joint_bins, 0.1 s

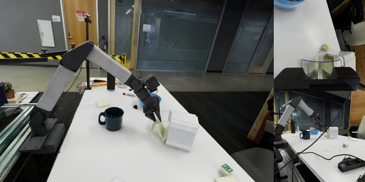R joints 5 122 88 -16 1 -63, 537 0 86, 63 3 -77, 72 -40 57, 24. Camera 294 -530 484, 20 90 -40, 98 -18 9

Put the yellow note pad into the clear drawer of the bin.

127 126 124 136 129 125 131
